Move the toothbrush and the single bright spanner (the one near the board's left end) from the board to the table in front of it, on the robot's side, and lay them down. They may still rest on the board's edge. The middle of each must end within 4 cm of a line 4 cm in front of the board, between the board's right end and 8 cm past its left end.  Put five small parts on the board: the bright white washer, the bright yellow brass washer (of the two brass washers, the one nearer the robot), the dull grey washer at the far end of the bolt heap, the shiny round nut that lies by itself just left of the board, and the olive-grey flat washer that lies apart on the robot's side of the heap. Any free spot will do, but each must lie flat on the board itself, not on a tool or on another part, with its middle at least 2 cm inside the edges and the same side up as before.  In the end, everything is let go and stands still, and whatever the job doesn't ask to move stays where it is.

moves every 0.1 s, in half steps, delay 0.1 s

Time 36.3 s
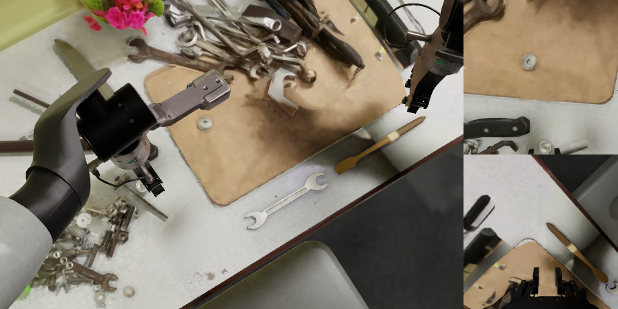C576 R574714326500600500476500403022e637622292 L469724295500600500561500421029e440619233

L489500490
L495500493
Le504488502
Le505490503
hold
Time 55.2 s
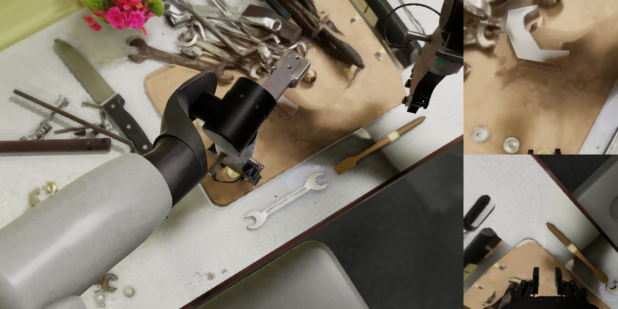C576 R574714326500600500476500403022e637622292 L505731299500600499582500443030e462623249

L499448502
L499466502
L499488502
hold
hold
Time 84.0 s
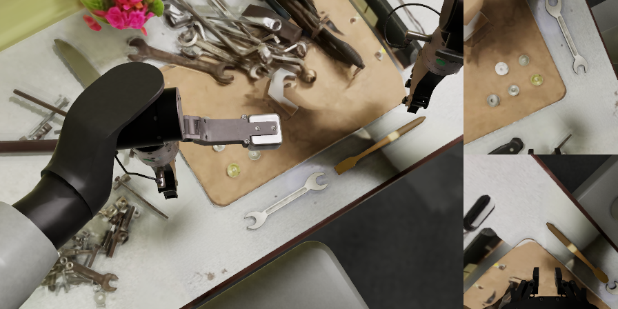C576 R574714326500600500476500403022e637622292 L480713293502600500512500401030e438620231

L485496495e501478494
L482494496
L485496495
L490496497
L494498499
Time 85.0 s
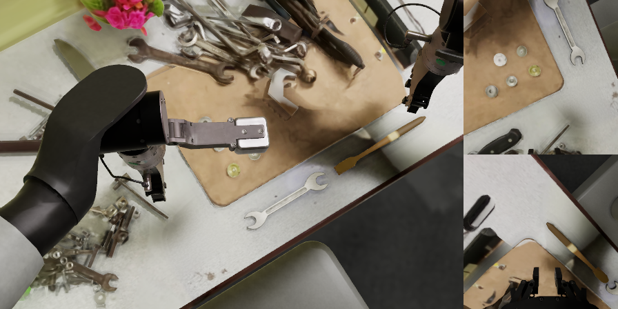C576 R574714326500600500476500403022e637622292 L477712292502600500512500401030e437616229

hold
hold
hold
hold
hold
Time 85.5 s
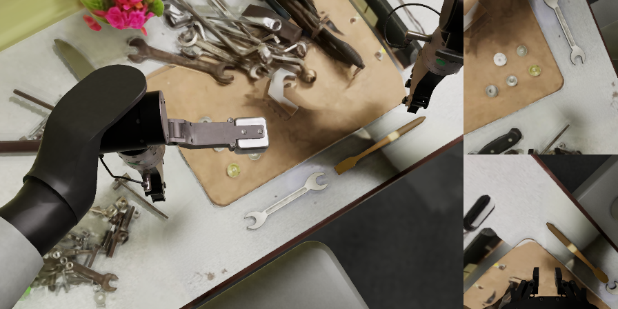C576 R574714326500600500476500403022e637622292 L476712292502600500512500401030e437616229

hold
hold
hold
hold
hold
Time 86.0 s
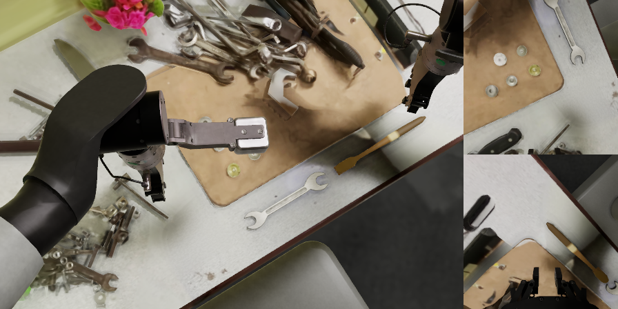C576 R574714326500600500476500403022e637622292 L476712292502600500512500401030e437616229

done
